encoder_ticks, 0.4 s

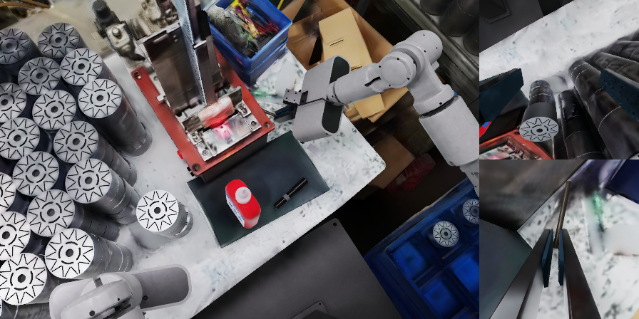R joints -66 90 83 -84 21 83 -37, 534 -152 42, 35 36 -86, 73 -69 1, 6. L joints 24 85 -29 -111 -68 128 108, 339 254 195, 9 10 -99, 33 94 12, 88. Camera 269 106 863, 26 -15 -96, -49 -87 0
1294,3077,2992,1094,2289,2993,1623,6,2323,3020,1718,787,1275,3508,3277,88

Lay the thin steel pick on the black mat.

1211,2950,2854,873,2374,3035,1791,0,2323,3020,1718,787,1275,3508,3277,87
